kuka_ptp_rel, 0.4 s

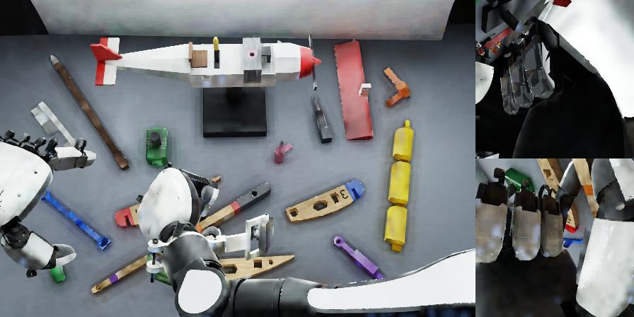R joints -32 -115 82 -93 -53 -1, 414 101 10, 1 -2 -100, -85 -53 0, 12, tips 39 89 66, 40 54 73, 25 72 4, 40 72 -9, 54 69 -26. L joints 77 -42 53 -18 -69 52, 407 264 124, 8 -75 -65, 92 -21 34, 97, tips 20 -132 72, 27 -10 77, 17 -69 6, 31 -69 -8, 46 -70 -20. Camera 169 52 745, 44 0 -90, 0 -100 0

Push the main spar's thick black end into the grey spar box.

R: PTP_REL {A1 3.60, A2 3.71, A3 -6.04, A4 3.60, A5 -0.86, A6 -3.30}
R: GRIP(0.0)
L: GRIP(89.7)
L: SET_thumb({thumb_x 0.8, thumb_y 2.1, thumb_z 0.2})
L: SET_index({index_x 0.3, index_y -1.3, index_z 0.0})
